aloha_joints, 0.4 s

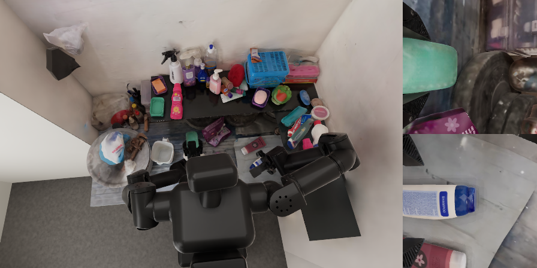R joints -117 -67 179 -136 6 43 17, 223 -357 67, 18 -5 -98, 88 46 14, 99. L joints -26 29 -86 -88 60 -15 64, 413 65 21, 81 3 -59, 4 -100 0, 78. Camera -34 20 1391, 34 -1 -94, -8 -100 -2
[-0.449, 0.501, -1.501, -1.528, 1.052, -0.262, 1.109, 0.75, -2.041, -1.171, 3.118, -2.377, 0.108, 0.743, 0.304, 0.96]

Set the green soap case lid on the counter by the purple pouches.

[-0.445, 0.498, -1.501, -1.521, 1.048, -0.269, 1.107, 0.90, -2.041, -1.171, 3.118, -2.377, 0.108, 0.743, 0.304, 0.95]
